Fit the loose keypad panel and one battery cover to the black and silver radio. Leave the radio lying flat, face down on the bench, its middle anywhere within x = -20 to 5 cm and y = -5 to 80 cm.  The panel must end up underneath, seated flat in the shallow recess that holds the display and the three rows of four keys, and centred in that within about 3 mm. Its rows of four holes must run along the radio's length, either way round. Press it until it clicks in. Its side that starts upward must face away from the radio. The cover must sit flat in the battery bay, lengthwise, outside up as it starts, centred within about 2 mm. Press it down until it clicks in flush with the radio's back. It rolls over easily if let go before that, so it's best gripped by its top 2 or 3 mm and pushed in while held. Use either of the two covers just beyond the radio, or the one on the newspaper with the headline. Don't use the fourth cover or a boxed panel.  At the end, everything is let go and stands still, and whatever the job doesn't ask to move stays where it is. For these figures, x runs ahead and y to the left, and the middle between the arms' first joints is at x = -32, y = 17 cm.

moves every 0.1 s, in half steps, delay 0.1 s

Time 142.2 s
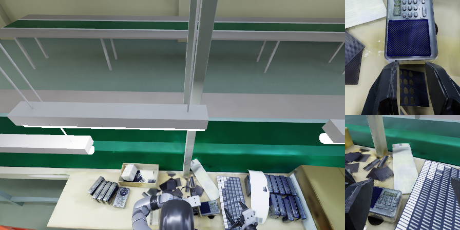C546 R579733315461526588592503540080e565741249 L540759318573568509513499401026e466734312

hold
L500500500500500500507
hold
hold
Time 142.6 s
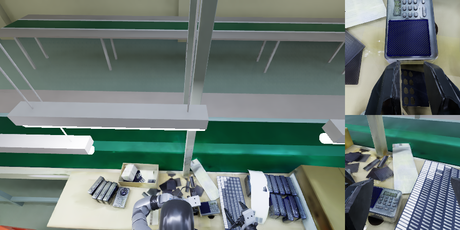C546 R579733315461526588592503540080e565741249 L540759318573568509513499401022e466734312

L500500500500500500507
hold
hold
L500500500500500500507
